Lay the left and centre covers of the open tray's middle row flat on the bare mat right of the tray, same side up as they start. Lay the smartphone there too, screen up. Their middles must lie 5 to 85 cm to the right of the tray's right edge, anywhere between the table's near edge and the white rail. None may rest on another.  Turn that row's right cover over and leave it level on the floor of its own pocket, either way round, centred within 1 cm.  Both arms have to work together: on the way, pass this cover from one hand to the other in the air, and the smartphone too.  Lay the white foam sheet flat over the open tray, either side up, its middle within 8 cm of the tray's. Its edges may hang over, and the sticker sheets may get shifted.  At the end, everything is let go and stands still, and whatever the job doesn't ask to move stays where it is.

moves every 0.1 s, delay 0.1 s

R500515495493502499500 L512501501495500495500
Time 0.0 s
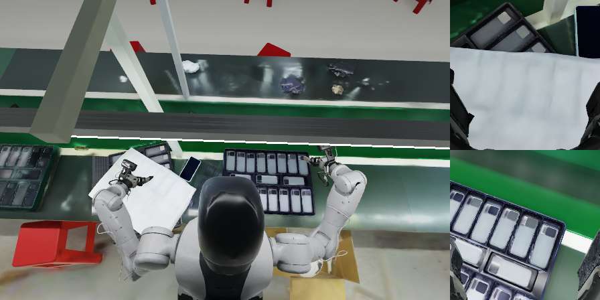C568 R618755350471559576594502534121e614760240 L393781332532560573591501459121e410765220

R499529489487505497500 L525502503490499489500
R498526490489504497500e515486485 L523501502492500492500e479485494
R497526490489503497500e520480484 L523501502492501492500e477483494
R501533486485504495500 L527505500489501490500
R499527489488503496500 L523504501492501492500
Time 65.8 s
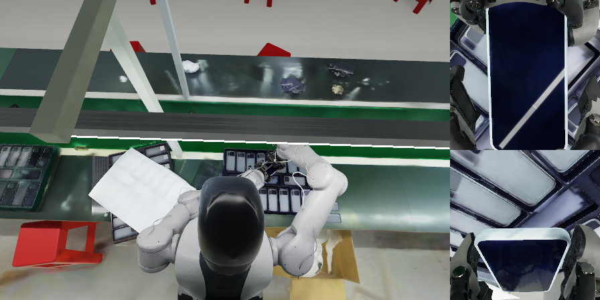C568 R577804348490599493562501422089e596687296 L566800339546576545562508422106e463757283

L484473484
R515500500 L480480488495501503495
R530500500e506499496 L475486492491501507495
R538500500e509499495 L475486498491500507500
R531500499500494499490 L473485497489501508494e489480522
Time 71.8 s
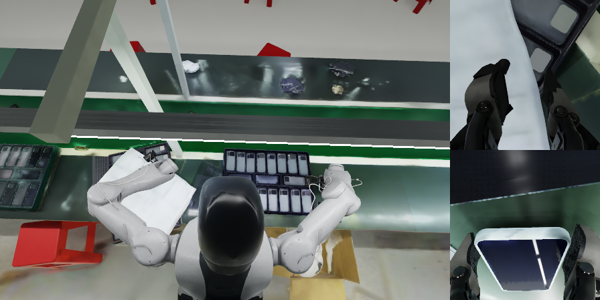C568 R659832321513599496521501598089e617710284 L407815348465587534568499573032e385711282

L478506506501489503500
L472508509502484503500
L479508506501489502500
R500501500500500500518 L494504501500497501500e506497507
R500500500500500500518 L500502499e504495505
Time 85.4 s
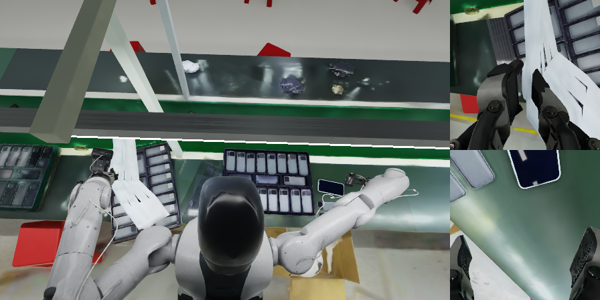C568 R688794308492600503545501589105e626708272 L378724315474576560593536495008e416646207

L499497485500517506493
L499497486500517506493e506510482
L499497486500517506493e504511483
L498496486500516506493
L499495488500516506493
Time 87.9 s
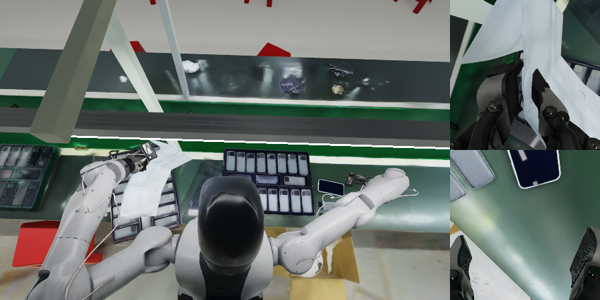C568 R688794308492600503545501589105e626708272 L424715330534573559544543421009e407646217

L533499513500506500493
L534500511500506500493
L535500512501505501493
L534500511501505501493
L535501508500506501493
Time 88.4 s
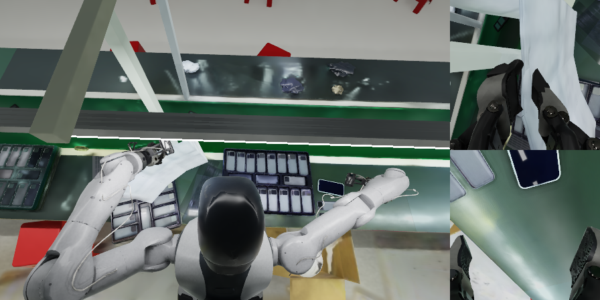C568 R688794308492600503545501589105e626708272 L441714337539572557537545418008e409642226

L536501508500506501493
L535500509501505501493
L535500509501505501493
L536500508501506501493
L535500508501506501493
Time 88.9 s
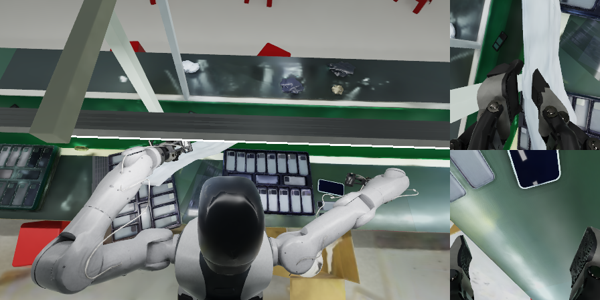C568 R688794308492600503545501589105e626708272 L459714340543572554528546416008e414639235

L535500509501505501493
L536500509501505501493e505498522
L536501508501506500493e504499522
L536500508500506499493
L536500509500505501493
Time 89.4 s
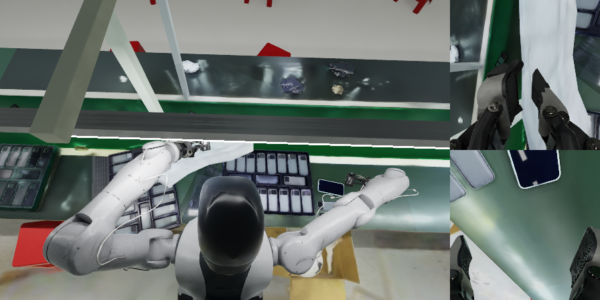C568 R688794308492600503545501589105e626708272 L477715344548571551520548415008e419637245

L536499508501505501493
L535500508501506501493e508501522
L536500509501506500493e507502524
L536499509501505500493
L535500510501505501493
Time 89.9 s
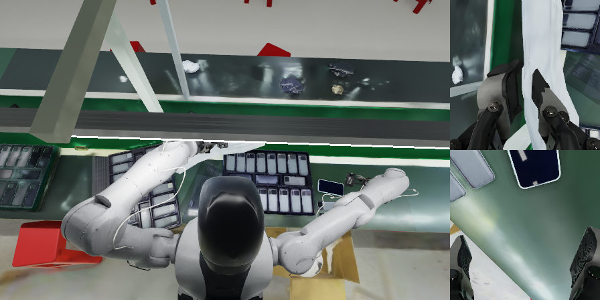C568 R688794308492600503545501589105e626708272 L495714348551571548511549414008e426636255

L535500512501505501493
L534500512501505500493e511506524
L533499513501505500493e510507525
L533499515501504500493
L532500515502504501493
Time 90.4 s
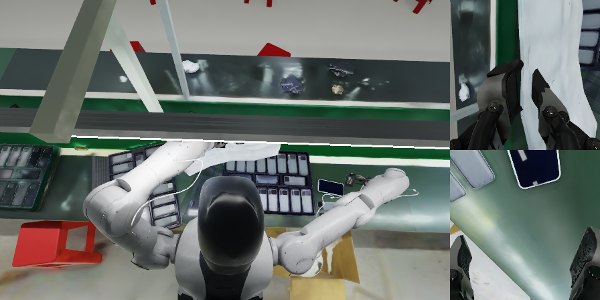C568 R688794308492600503545501589105e626708272 L510714353554571545504551414008e433638265

L532500515502503501493
L532500517e517510522
L531500517502501500493e515512522
L530499519502501500493
L530499520502501501493
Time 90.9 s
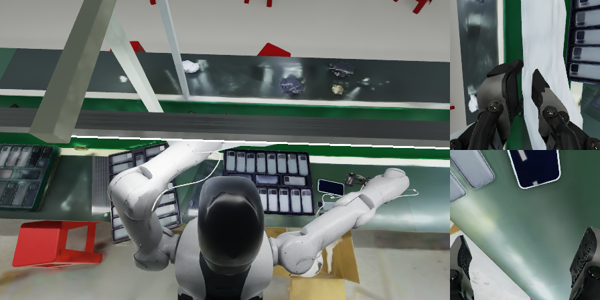C568 R688794308492600503545501589105e626708272 L528714362555570545500554416008e445643276

L529499521503500500493
L529500521
L529500522502501500493e518521522
L529499522502501501493e516523523
L529500522502501500493
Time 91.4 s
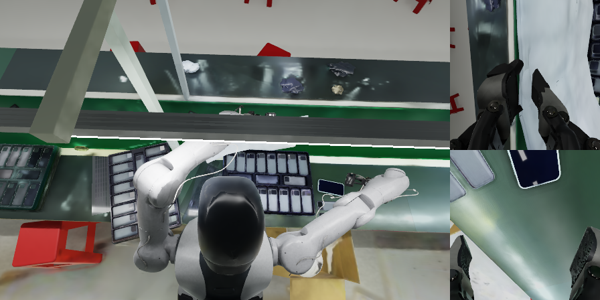C568 R688794308492600503545501589105e626708272 L541713372555569548499558418008e455650284

L530499522503501500493
L526501520
L526508516e519530518
L527516513501500500493e518535518
L522524495498501499493
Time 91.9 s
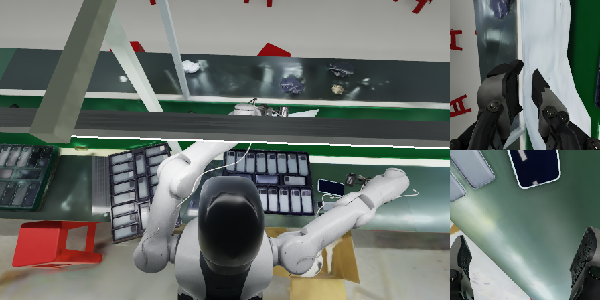C568 R688794308492600503545501589105e626708272 L556715383554568550497561421008e467663293

L512528481496501499493
L505524480497500500493
L503514475497500500493
L503509467496501500493e482492501
L502507466496501500493e479494503
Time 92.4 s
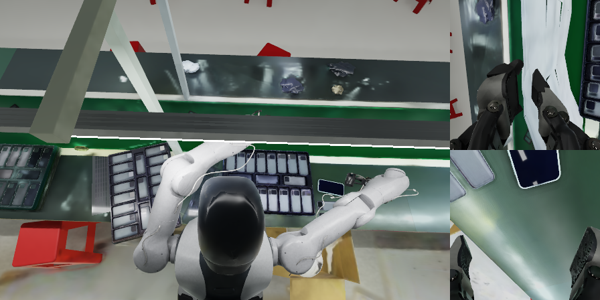C568 R688794308492600503545501589105e626708272 L561727373554570547497557418008e467665294

L504507464495500499493
L503509463495500500493
L503507464496501500493
L502508466496501500493e486497501
L502510466496500500493e486500504
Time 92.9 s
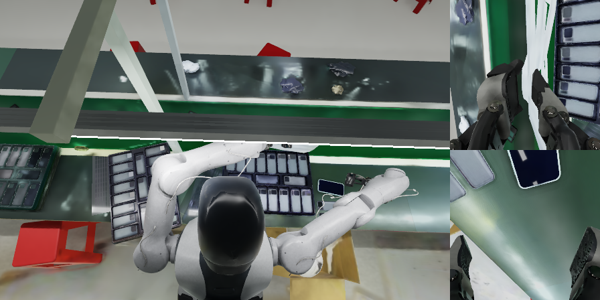C568 R688794308492600503545501589105e626708272 L561732356554574541497550414008e461661294

L503512464495500499493
L502508477497501499493
L502509479497501500493
L502512474497500500493
L503514469496500500493
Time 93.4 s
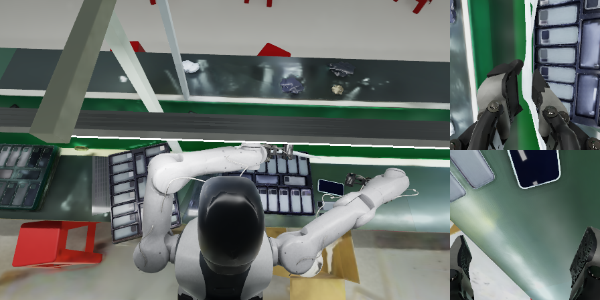C568 R688794308492600503545501589105e626708272 L562737344554576537497545411008e457661295

L503516469496500500493e496506505
L503517469496501500493e497509507
L503519469495501500493
L503519472496500500493
L504521470496501500493
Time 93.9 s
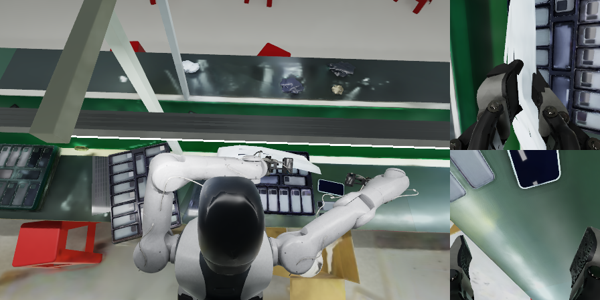C568 R688794308492600503545501589105e626708272 L563746327554578531497539408008e457664297

L504522469496501500493
L504523470495500500493e503516509
L504523471495501500493e503519511
L504521474496501500493
L503512484
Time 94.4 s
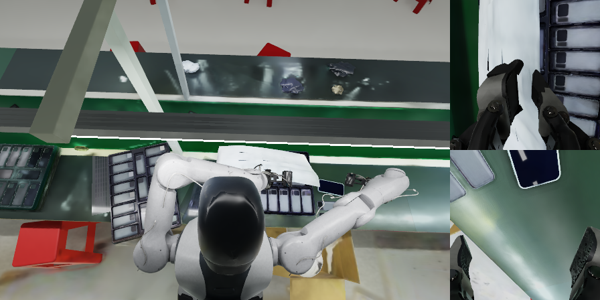C568 R688794308492600503545501589105e626708272 L564756315554580526497533405008e459669299

L503510487498501500493
L503511488497500500493
L502512487
L501510490e500512506
L500509492498500500493e498512506
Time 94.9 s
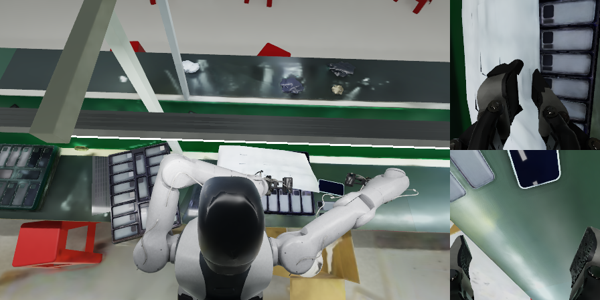C568 R688794308492600503545501589105e626708272 L565763308553581523497529404008e462673300

L501506492
L501503495
L501504495
L501505494
L500505494498500500493e499509504
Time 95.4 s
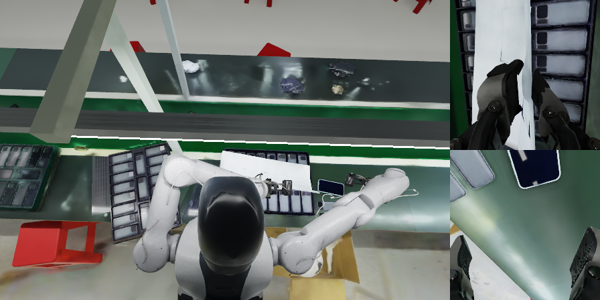C568 R688794308492600503545501589105e626708272 L565766305554582522497528404008e462676302

L500504496e497509505
L500501498
hold
hold
hold
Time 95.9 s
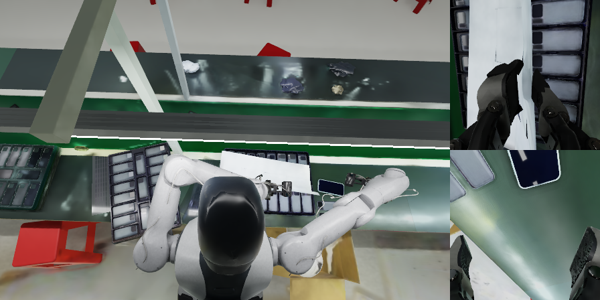C568 R688794308492600503545501589105e626708272 L565768304553582520496526403008e463679303

L503511492499500500493
L505524483497500500493
L505532478496501500493
L503521487e504522505
L503522489497500501493e504526506
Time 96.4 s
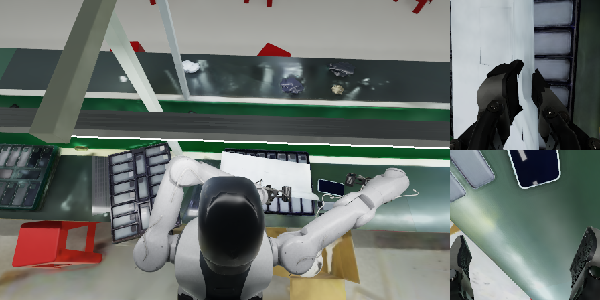C568 R688794308492600503545501589105e626708272 L567776298554583517496523403008e466684304

L507527486495499500493
L507532484495500500493
L506534485495500500493
L505535486495500500493e506537501
L505534486495500501493e503540501
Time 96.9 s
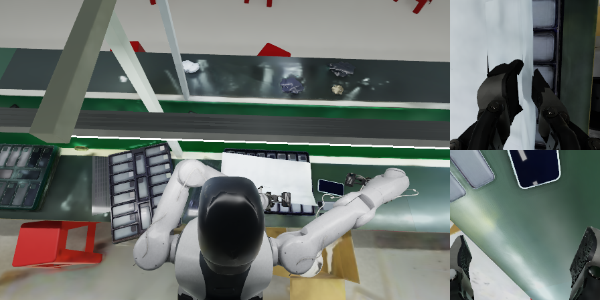C568 R688794308492600503545501589105e626708272 L570790291554584511496516401008e470697305

L505535486494500501493
L506535488494500500493
L505532490495500500493
L501522496e498528497
L497522505499498502492e494529497
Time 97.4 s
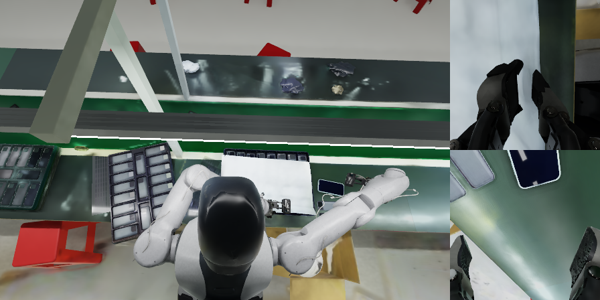C568 R688794308492600503545501589105e626708272 L573804283554584502494506400009e473713303

L501519499496498500493
L503516495497499500493
L502514497498500500493
L501511496e497518496
L501509498e495519496
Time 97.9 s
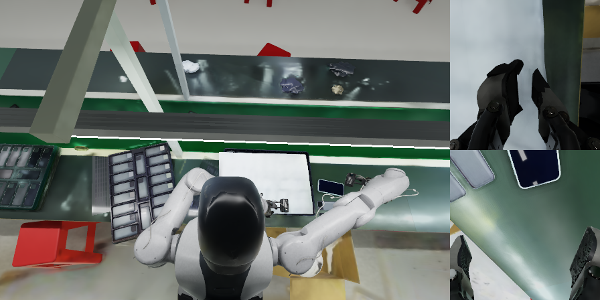C568 R688794308492600503545501589105e626708272 L573813283553585500496503400009e472722302

L501507497498499500493
L501506499
L501506500499500500493
L501506499499500500493e496514496
L501505498e495515496
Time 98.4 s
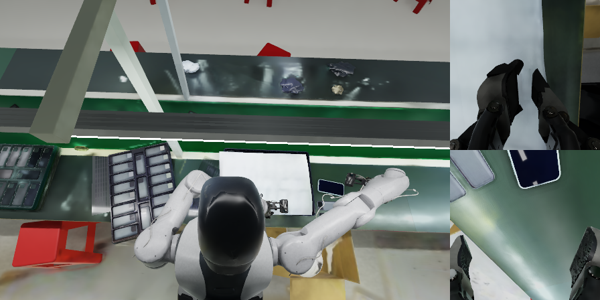C568 R688794308492600503545501589105e626708272 L574816282553585499496501400008e471728301

L501503499
hold
hold
hold
hold
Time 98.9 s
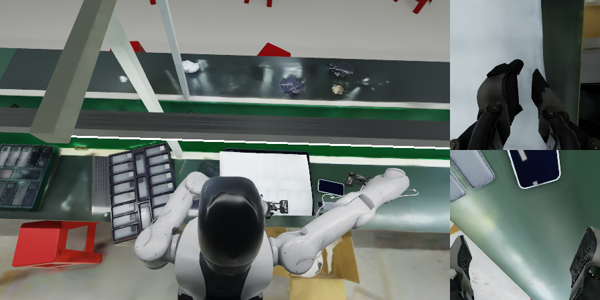C568 R688794308492600503545501589105e626708272 L574817281553585498496500400008e470731300

hold
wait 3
L500500500499500500533
L500500500499500500533
L499500500500500500525
L499500499500500500507
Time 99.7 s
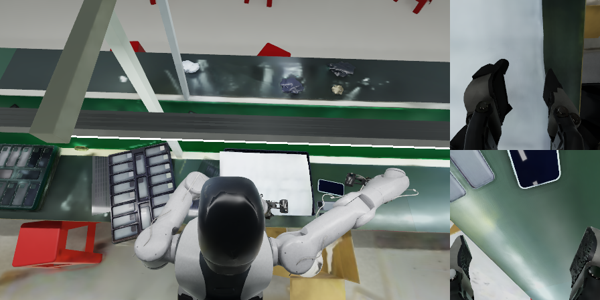C568 R688794308492600503545501589105e626708272 L574817282553585498496500400036e470731300

hold
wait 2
L499481500500500500507
L497462500500500500507
L490458505500499499507
L480466507e471493511
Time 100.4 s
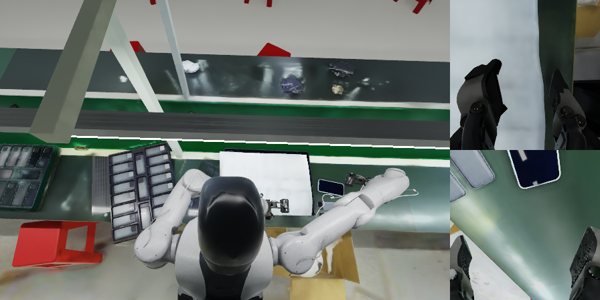C568 R688794308492600503545501589105e626708272 L572808281553585498497499400047e467728302

L472478510500498499500e464499509
L470484508500497498500
L472490507
L472489509500499499500
L469489510500498499500
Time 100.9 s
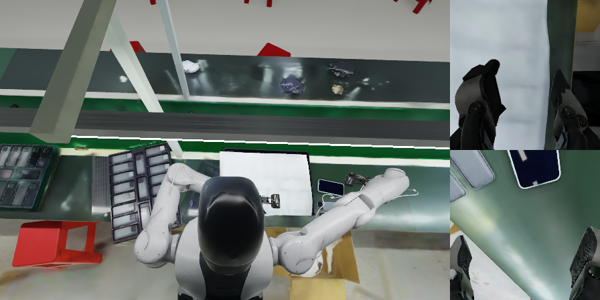C568 R688794308492600503545501589105e626708272 L558799285554584499500499400049e451724307

L472490509
L472489508501498499500e466499498
L471489509500497499500e464500496
L473491507
L484494504
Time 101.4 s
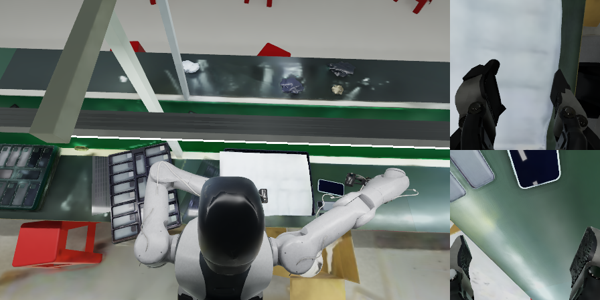C568 R688794308492600503545501589105e626708272 L543795290554584501504499400049e435722308

L487495504501499499500
L487494504
L486495505
L489496504500499500500
L491497503
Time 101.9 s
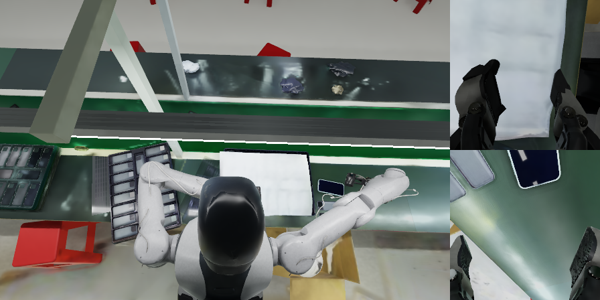C568 R688794308492600503545501589105e626708272 L536792292555583502505499400049e426720307

L493497503
L494497503
L495497502e492503497
L495497502e492503496
L495498501500499499500
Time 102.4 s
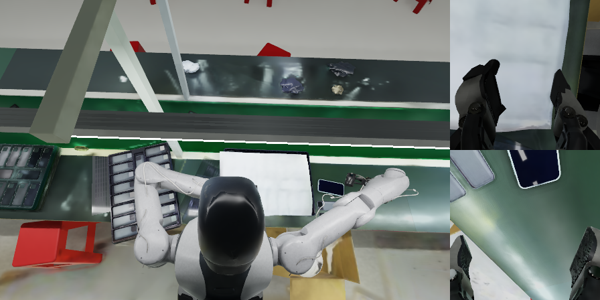C568 R688794308492600503545501589105e626708272 L532791294555584502505499400049e422720306

L497498501
hold
hold
hold
hold
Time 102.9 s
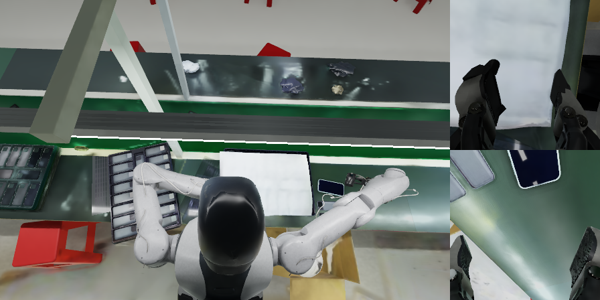C568 R688794308492600503545501589105e626708272 L531791294555583502506499400049e420720305

hold
hold
hold
hold
hold
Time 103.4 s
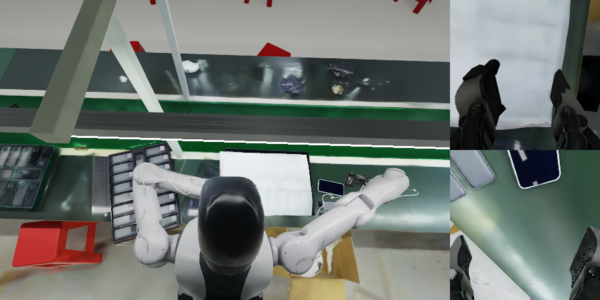C568 R688794308492600503545501589105e626708272 L531791294555583502506499400049e420720305

hold
hold
hold
hold
hold
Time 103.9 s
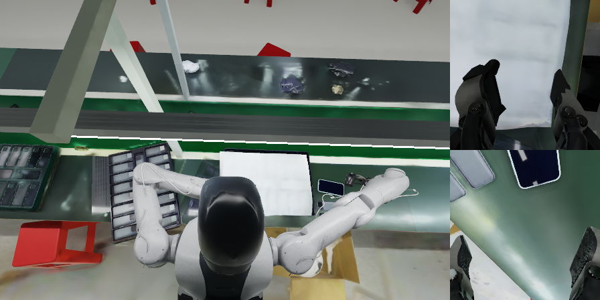C568 R688794308492600503545501589105e626708272 L531791294555583502506499400049e420720305

done
